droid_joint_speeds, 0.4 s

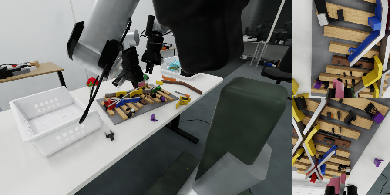R joints -49 -43 51 -122 -52 83 66, 244 -44 199, 0 27 -96, -99 -16 -5, 17. L joints -32 33 -40 -118 36 89 -61, 233 67 153, 1 -24 -97, 100 4 0, 9. Camera -295 509 447, 62 -62 -48, -70 -71 0

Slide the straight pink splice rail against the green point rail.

[0.03, 0.03, -0.01, 0.00, 0.04, 0.00, 0.11, 0.82, -0.03, -0.04, -0.03, 0.05, -0.02, -0.02, 0.03, 1.00]
